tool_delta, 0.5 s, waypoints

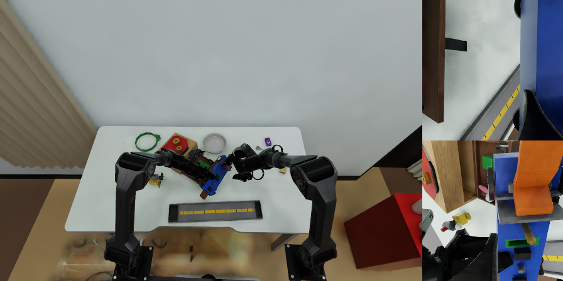R 70 907 464, -62 76 19, 65 64 -42, 79. L -16 929 442, 77 63 -6, 57 -73 -36, 23. Camera 1065, -1 82 57, 100 1 0

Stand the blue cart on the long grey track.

R497496501501499499501 L491508501494497498477
